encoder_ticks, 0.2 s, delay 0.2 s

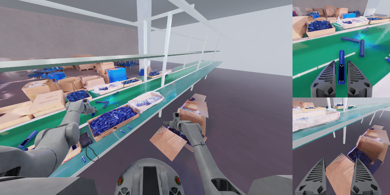R joints -68 0 0 -102 1 -55 1, 502 -222 -53, 75 3 -66, 2 -100 -2, 119. L joints 32 22 -18 -50 1 43 -8, 600 596 17, 70 27 -66, 36 -93 0, 51. Base. Camera -120 26 597, 87 0 -50, 0 -100 0
1269,2045,2049,888,2056,1427,2060,119,2412,2294,1839,1481,2059,2542,1952,51,0,0,2048

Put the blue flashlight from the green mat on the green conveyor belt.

1269,2045,2049,888,2056,1427,2060,119,2480,2280,1818,1304,2046,2626,1951,75,0,0,2048
